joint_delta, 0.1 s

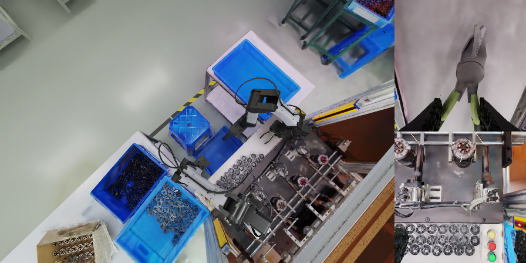R joints 15 78 100 -83 8 13, 279 -170 312, 49 -1 -87, -1 -100 0, 94. L joints 28 75 42 -58 2 -67, 168 304 47, 0 -4 -100, 100 6 0, 36. Camera -31 -166 1075, -13 12 -98, 69 73 0

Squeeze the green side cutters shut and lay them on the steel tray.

L525540496545483490464
